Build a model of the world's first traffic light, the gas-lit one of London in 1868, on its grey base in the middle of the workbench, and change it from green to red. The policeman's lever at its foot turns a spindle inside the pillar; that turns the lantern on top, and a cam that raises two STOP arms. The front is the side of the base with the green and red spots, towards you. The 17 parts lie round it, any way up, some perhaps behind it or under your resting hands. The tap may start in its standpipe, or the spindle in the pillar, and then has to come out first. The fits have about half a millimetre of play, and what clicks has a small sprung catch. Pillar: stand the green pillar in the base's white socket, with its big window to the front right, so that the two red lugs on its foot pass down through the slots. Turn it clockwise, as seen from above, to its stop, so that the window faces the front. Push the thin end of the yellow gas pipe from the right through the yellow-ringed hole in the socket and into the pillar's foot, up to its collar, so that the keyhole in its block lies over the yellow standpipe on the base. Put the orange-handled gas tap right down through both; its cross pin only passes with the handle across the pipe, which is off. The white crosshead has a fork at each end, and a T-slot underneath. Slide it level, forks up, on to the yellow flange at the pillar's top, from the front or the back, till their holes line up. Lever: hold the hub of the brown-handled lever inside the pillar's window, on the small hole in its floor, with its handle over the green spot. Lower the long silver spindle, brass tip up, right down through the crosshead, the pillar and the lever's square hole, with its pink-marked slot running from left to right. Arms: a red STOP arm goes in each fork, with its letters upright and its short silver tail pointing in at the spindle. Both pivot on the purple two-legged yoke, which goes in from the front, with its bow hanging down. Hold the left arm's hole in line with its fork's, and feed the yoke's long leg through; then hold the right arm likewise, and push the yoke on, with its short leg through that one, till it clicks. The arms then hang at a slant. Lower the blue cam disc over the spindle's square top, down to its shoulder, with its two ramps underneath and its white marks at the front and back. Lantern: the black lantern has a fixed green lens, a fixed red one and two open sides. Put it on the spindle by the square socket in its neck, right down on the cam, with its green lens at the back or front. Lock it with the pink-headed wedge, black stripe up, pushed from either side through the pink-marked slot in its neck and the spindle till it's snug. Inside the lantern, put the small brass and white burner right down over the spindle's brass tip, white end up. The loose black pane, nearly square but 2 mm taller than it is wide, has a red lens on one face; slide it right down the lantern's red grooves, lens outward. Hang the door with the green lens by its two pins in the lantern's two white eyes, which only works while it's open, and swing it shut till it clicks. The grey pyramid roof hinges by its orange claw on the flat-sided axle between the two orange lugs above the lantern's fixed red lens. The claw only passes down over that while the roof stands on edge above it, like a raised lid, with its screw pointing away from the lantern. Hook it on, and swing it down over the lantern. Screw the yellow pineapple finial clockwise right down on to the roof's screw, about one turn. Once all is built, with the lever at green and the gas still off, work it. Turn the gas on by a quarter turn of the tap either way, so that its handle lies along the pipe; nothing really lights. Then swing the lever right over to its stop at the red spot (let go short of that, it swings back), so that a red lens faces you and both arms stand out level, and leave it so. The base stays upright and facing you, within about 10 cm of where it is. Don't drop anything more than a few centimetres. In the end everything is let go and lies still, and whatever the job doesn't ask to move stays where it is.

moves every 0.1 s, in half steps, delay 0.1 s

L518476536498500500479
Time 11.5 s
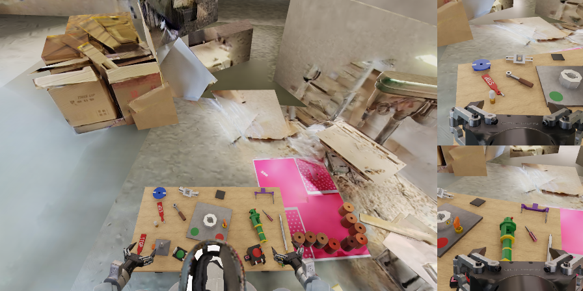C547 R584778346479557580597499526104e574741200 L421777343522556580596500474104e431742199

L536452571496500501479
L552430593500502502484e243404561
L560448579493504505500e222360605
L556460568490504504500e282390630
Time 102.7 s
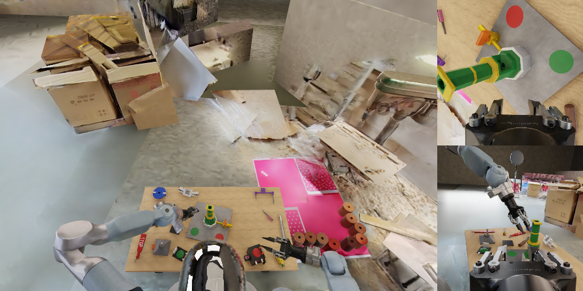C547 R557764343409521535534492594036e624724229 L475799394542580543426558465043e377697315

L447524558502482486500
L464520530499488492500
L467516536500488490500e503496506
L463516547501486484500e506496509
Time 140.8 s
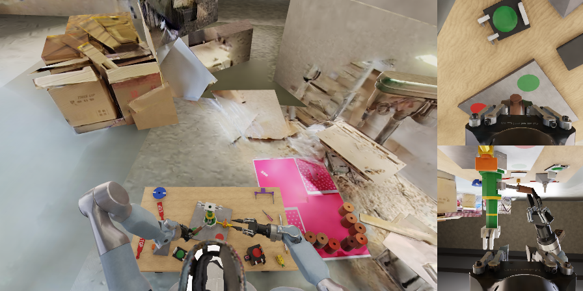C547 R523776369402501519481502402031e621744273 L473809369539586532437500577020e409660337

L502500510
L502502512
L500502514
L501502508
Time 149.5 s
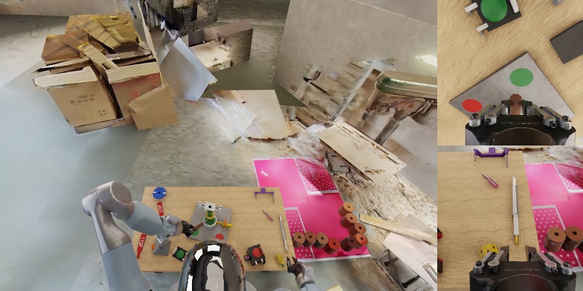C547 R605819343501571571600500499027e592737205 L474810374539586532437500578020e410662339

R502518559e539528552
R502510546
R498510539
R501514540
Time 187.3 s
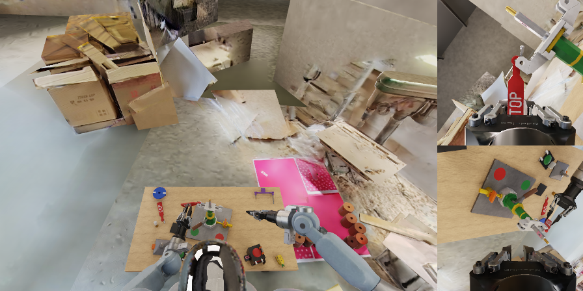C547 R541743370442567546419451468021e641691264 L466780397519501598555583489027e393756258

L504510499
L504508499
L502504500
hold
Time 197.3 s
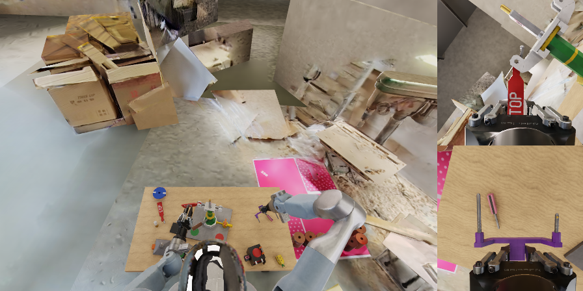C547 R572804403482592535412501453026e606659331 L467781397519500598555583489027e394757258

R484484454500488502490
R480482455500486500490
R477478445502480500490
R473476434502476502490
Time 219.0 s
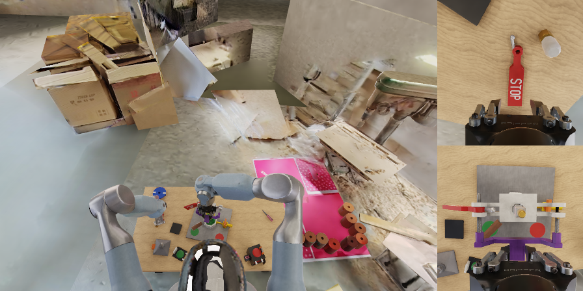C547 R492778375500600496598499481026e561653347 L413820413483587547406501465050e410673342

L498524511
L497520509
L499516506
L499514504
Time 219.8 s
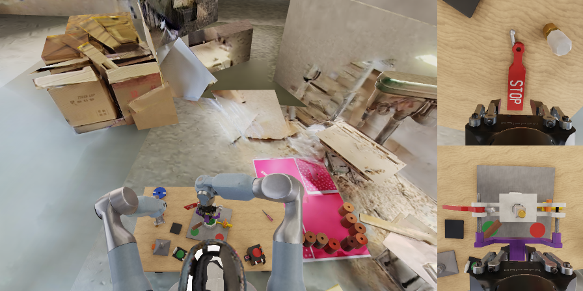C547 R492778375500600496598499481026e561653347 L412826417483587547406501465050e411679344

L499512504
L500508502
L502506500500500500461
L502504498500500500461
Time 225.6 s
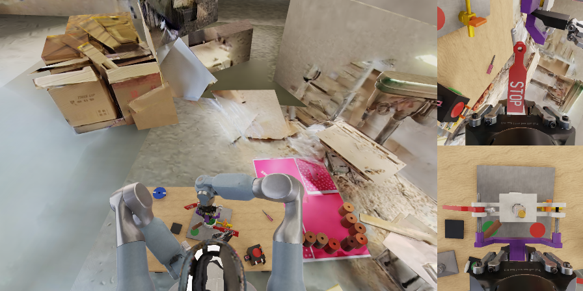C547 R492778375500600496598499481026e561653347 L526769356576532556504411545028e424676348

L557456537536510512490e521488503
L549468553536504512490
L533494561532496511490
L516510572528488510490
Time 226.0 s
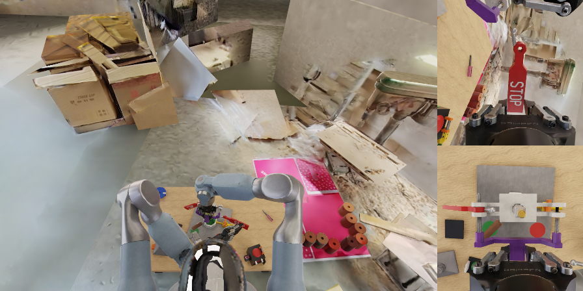C547 R492778375500600496598499481026e561653347 L537762363577525559515404522028e431673350

L507516556519488507490e510544509
L504514550519490503490e505546507
L500518549517488503490
L500518547515488504490
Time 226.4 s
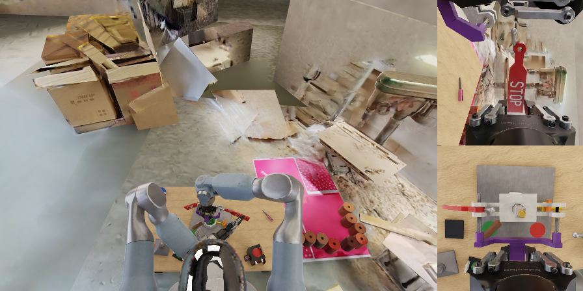C547 R492778375500600496598499481026e561653347 L538765374571519568519402508028e435681351

L502512536512492502490
L501510528509494503490
L495506521507496503490
L491502518506496501490
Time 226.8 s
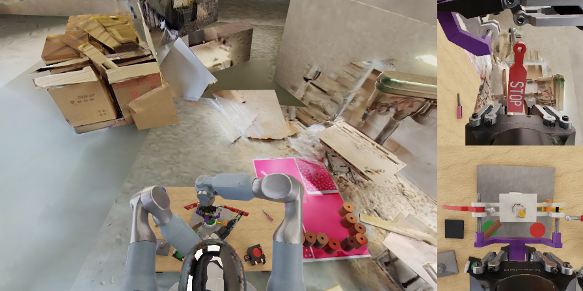C547 R492778375500600496598499481026e561653347 L538768380567516573520402503028e437687352

L488504514
L488506512
L488504514504498501490
L488504514
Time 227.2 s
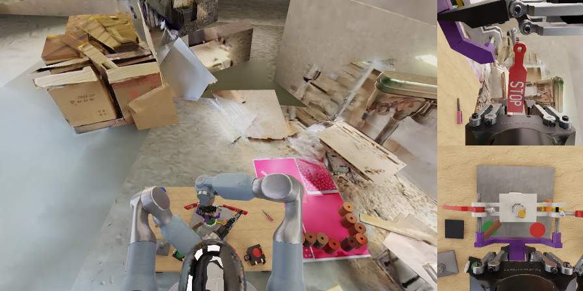C547 R492778375500600496598499481026e561653347 L536769382566514574520402501028e436689352

L488504512504498501490
L491502510
L495502507
L495500505e492506499
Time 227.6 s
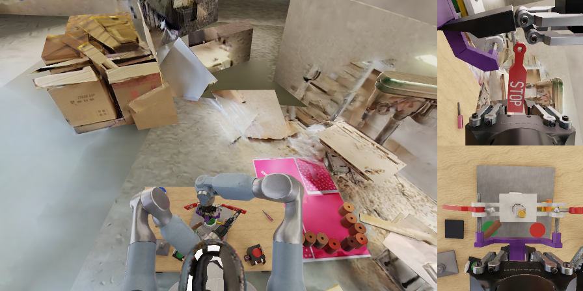C547 R492778375500600496598499481026e561653347 L535770384565513575521402500028e436690352

L497500505e492506499
L497500505
L499496504
L499498504
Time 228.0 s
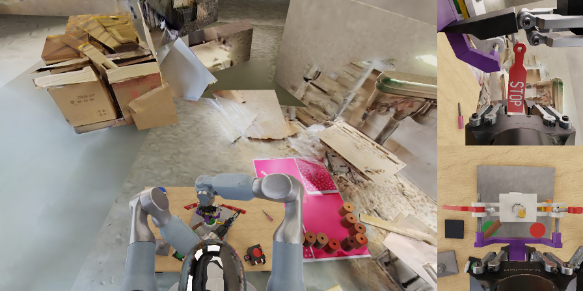C547 R492778375500600496598499481026e561653347 L535770384565513575521402499028e435690352

L499498504
L499498504
L499498504
L499498504
L498498502
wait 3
L498500500
L496500501500498498490
L496502499
L496504499500498498490
L496506501
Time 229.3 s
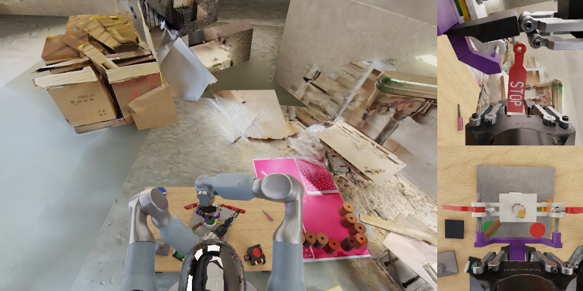C547 R492778375500600496598499481026e561653347 L534770384564513576520402499028e434691352

L496508501
L496508501
L496508501
L496510501
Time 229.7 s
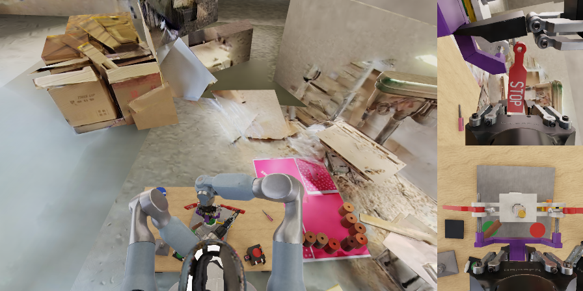C547 R492778375500600496598499481026e561653347 L534771384564512576520402499028e434693352

L494512501e491516497
L494514499e491518497
L494516501
L496512501
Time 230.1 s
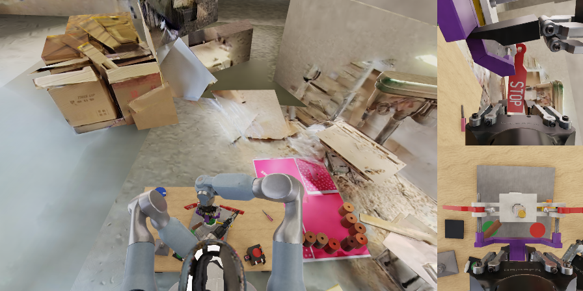C547 R492778375500600496598499481026e561653347 L533773384564512576520402499028e433695351

L496512501
L496514501
L496514501
L496508499
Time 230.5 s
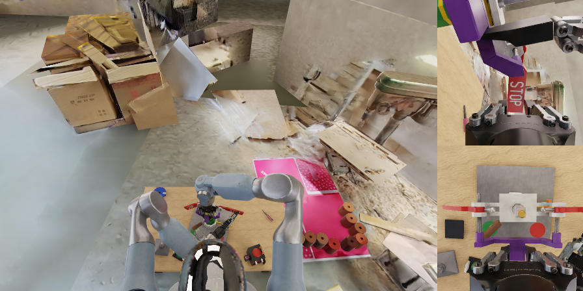C547 R492778375500600496598499481026e561653347 L532775385564512576520402499028e433697351

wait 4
L500500500
hold
hold
hold
L500498500498500500490
L500500500
L498502500
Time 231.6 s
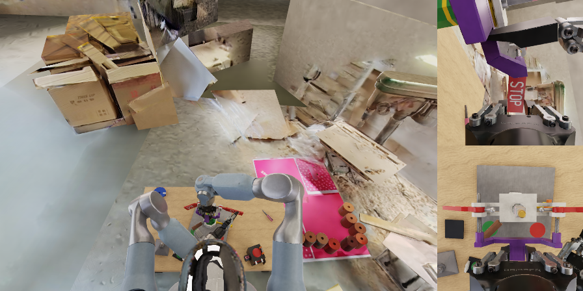C547 R492778375500600496598499481026e561653347 L532776384564513576520402500028e433697351

hold
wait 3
L500502500500500500507
L500504502
hold
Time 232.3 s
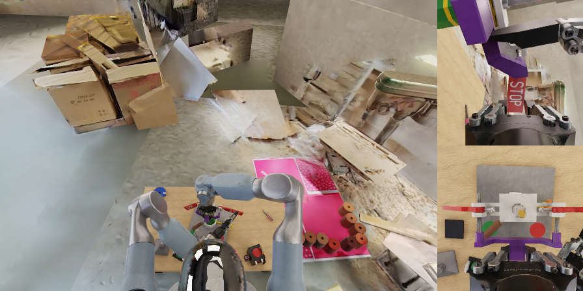C547 R492778375500600496598499481026e561653347 L532776385564513576520402500028e433697351

hold
hold
hold
L502498500
L504498497
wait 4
R501500506
R502500510
R503500516
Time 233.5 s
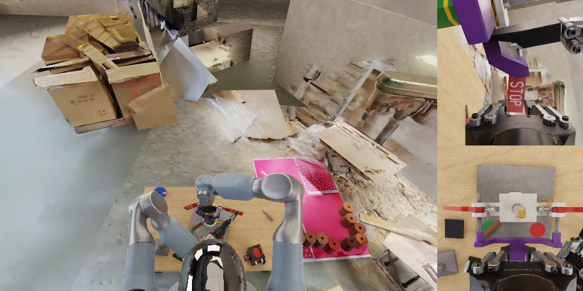C547 R492778375500600496598499481026e561654347 L532776385564513576520402500029e433697351

R503500518
R503500518
R503500518
R503500520
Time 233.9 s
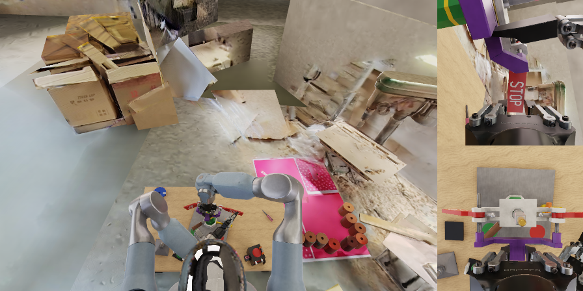C547 R493778378500600495598499481026e561654348 L532776384564513576520402500029e433697351

R503500518
R503500520
R503500518
R503500520
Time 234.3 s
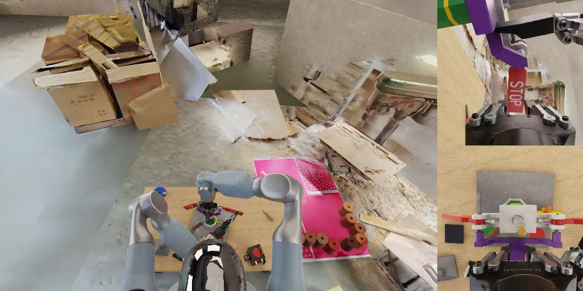C547 R493778380500600495598499481026e561655348 L532776384564513576520402500029e433697351

R503500518
R503500516
R500500512
R500500512
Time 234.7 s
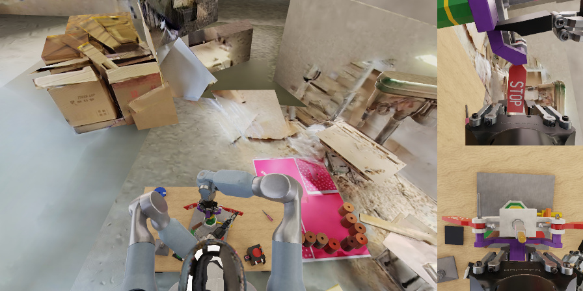C547 R493778381500600495598499482026e561655348 L532776384564513576520402500029e433697351

R502500512
R502500512
R500500512
R500500512
R500500512
R500498512
R499498506
R498498502
R498498502
R500498502
hold
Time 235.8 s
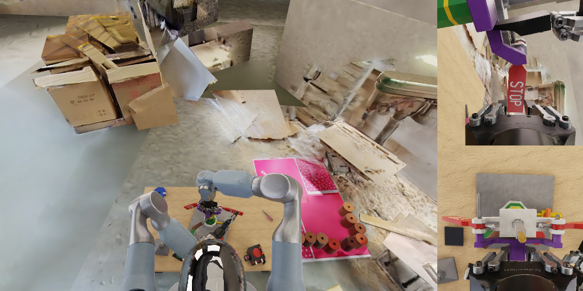C547 R493778381500600495598499481026e561655348 L532776384564513576520402500029e434696351

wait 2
L496510501502500512500
L494520501504500524500
L490524502503500518514
L490524500501502508513
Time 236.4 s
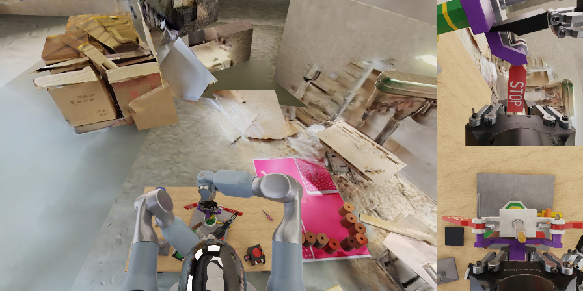C547 R493778381500600496598499481026e561655348 L532779385562517576528404499030e439693352

L486524502501500504511
L486522502500500502505
L488518502e481520497
L490512504e481516497
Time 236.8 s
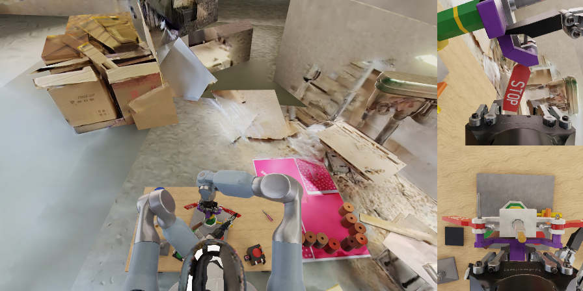C547 R493778381500600496598499481026e561655348 L530782384563518576530405498042e441693353

L489510506
L490510504
L488512504
L487514504
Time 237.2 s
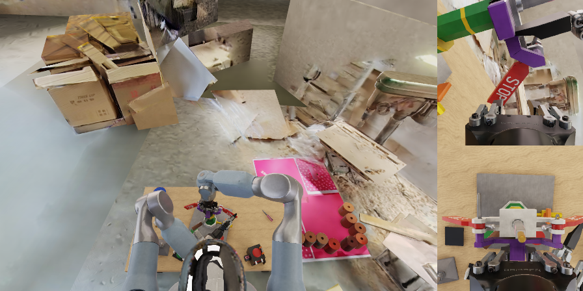C547 R493778381500600496598499481026e561655348 L529784385563518576530405498043e439696352

L488512504
L490508504e483510497
L492504503e485508496
L493504505
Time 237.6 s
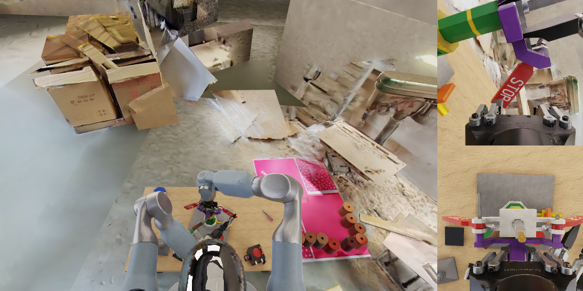C547 R493778381500600496598499481026e561655348 L528785385563518575530405498043e438697352

L494502503
L494502503
L494502503
L494502503
L494502503
L496502503
L498502502
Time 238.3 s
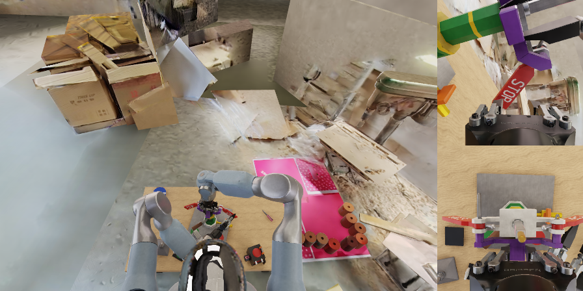C547 R493778381500600496598499481026e561655348 L528786385563519576530405498043e437697352

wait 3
R500500500500500500514 L498500500500500500507
R500500500500500500511 L498500500500500500507
R500502498498500500508 L500500500500500500505
R501510492
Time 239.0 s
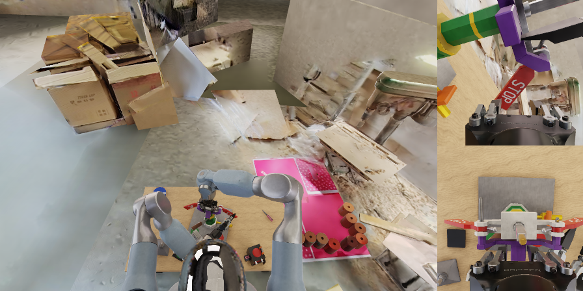C547 R493777383499600497598500481035e561655348 L528786385562519576531405498049e437697352

R501508492
R503508491
R503508491
R501484492 L485496480
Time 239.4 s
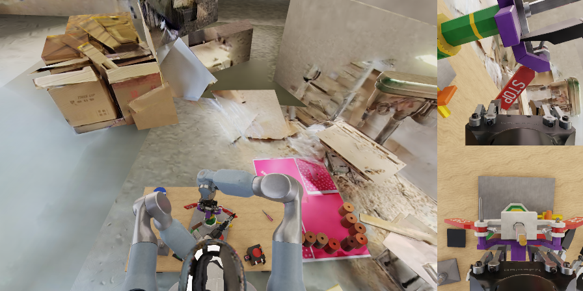C547 R493777383499600496598500481035e561654348 L527786385562519576531405498049e437697352

R501462494 L469490461
R508448497 L450494454496496499540
R515450493 L442498457491494495540
R512468490 L457500471493496495540
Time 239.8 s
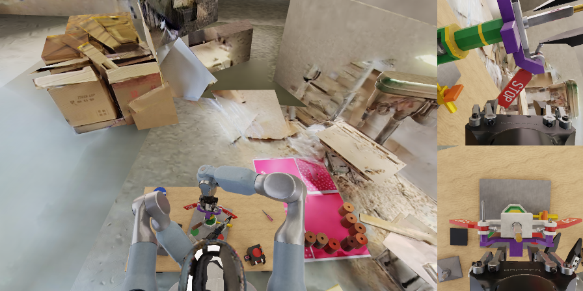C547 R494769383500600496598500480035e563651346 L520784379561519577529404500070e435696352

R524472488 L452504478491492493524
R542468485 L439504478486488490513
R549460488 L427508476482486489505e421514477
R530480485 L455506483488490492500e440514480
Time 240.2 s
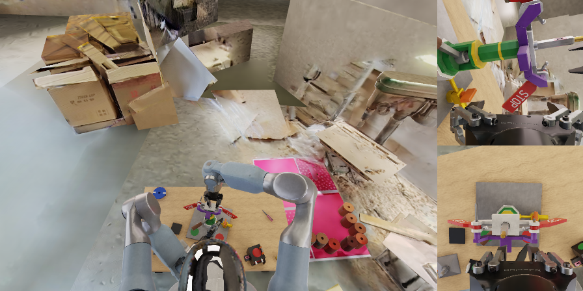C547 R501760383499600497598500480035e570646342 L509784375556521580523403509103e425697349

R534482482 L455506485488490492500
R547474476 L444502483486488488500
R555466479 L428506482484484488500
R531484481 L457502487491492493500
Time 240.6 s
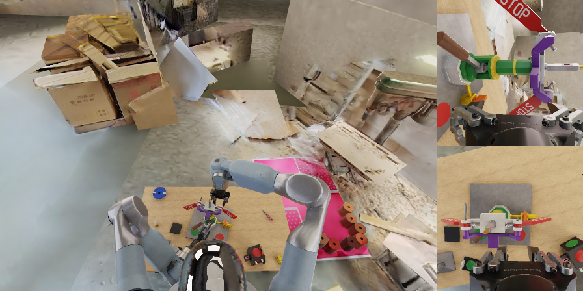C547 R509753382499600497598500480035e577642338 L497786372551525582515403520103e414698345

R535486476e518474475 L459502495490492491500e454500477
R550478469e530466463 L445504499486486488500e440496467
R556472472 L437508500486482488500
R555474466 L446506505486484486500
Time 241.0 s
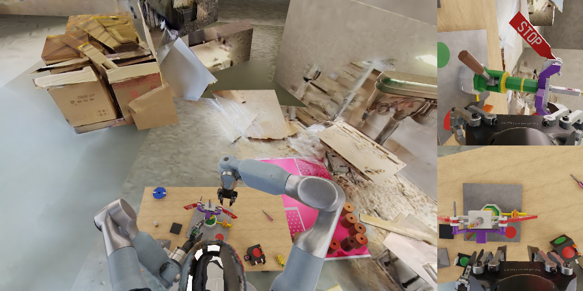C547 R517747379499600497598500481035e584637331 L486787372545529584507405530103e404697340

R557472462 L443508512484484487500
R553472465 L445508513484486488500
R549472463e535476452 L451508520486486488500e449482462
R550468459e534474448 L450510527484484488500e448486458
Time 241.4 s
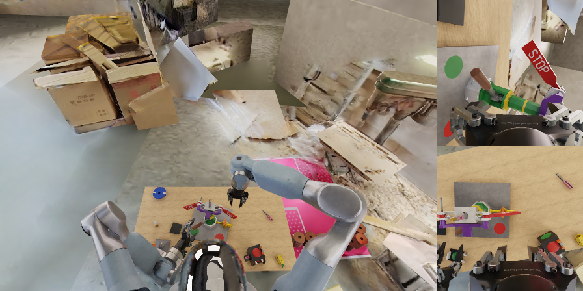C547 R528740374499600497598500481035e594633322 L475789374539536585494409541103e396693335

R546468462 L453508532486484488500
R544468458 L458506537488484488500
R543464454 L456508540486484488500
R540464459 L460506539488484488500
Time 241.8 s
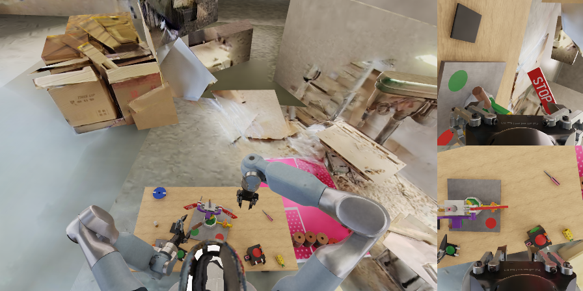C547 R537731367499600497598500481035e601630312 L466793380533543584481416550103e388689328

R522484474 L457508546486482486500
R506502485e494486487 L451514549483482485500
R500510488e487486494 L461502543490486489500
R501508492 L460506541488484490500
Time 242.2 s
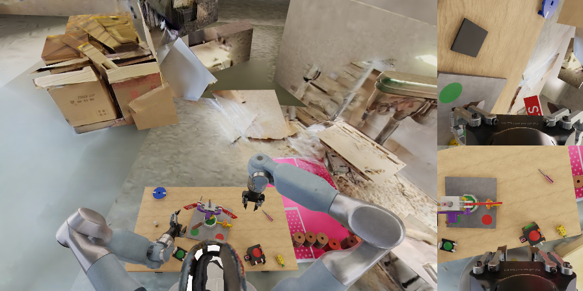C547 R541727364499600497598500481035e604628306 L457796388527550582467425557103e384685324

R501508492 L455512546483482485500
R501508492 L461504543490486489500
R499508492 L459504543490486489500
R499508492 L455512546483482485500
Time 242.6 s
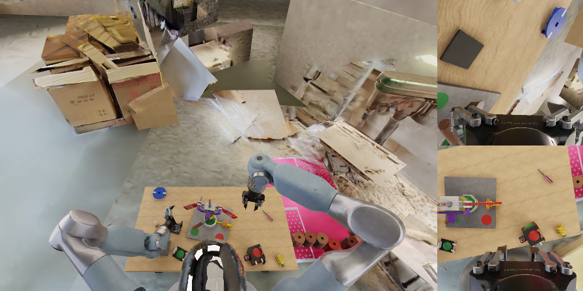C547 R541727364500600497598500481035e603627306 L449799395522557579454435560103e381683320

R499506492 L459504545490484489500
R499506492 L461502545490486489500
R499506494 L455514544484482487500
R499506494 L457504546488484490500
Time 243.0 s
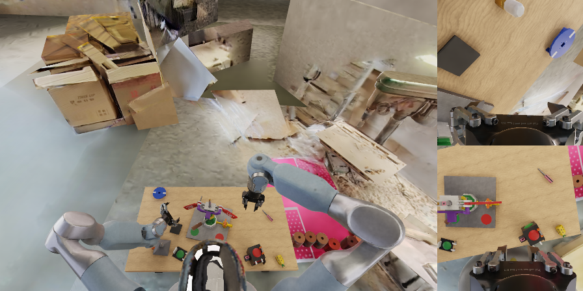C547 R541728364500600496598500481035e603627306 L441803402519565574442447561103e380682318

R499506494 L461504545488486490500
R499506494e491492497 L453510548486482486500
R499506494e491492497 L457506544490486489500
R501504494 L456508542488486490500
